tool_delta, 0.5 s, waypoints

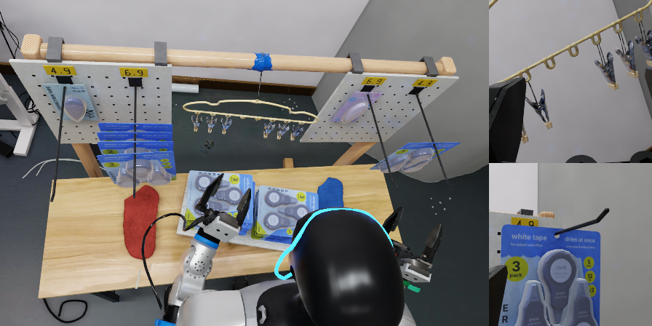R 477 619 191, 31 -58 76, 93 0 -38, 80. L 108 678 261, 40 -26 88, 90 30 -32, 63. Camera 939, 17 89 42, 98 -19 0

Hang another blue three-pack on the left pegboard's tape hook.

R500500500500500500500 L452555529442465510501
